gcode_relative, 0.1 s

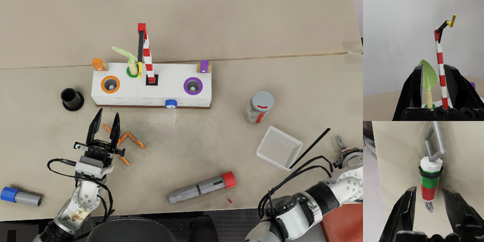R 268 -465 22, 37 -25 -90, -36 85 -39, 35. L 301 95 222, 84 -26 48, -23 -97 -11, 28. Camera 79 -54 924, 29 0 -96, 1 -100 0

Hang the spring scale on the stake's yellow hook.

T1 G91 G1 X-0.2 Y0.3 Z-0.3 A0.4 B0.0 C0.1 S0.0
T2 G91 G1 X0.0 Y0.0 Z0.0 A0.0 B0.0 C0.0 S29.4
